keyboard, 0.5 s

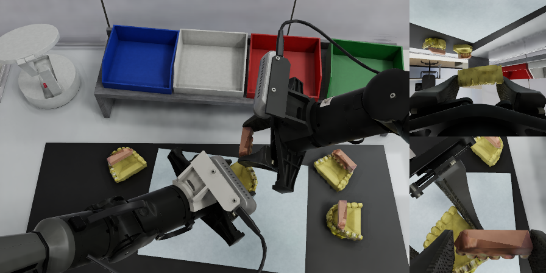R 58 552 291, -67 73 17, 17 -6 98, 51. L 41 618 258, 70 52 49, -56 -4 83, 57. Camera 770, -1 88 48, 100 1 0

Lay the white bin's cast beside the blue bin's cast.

R> d2 f59 w2 x11 L> x11
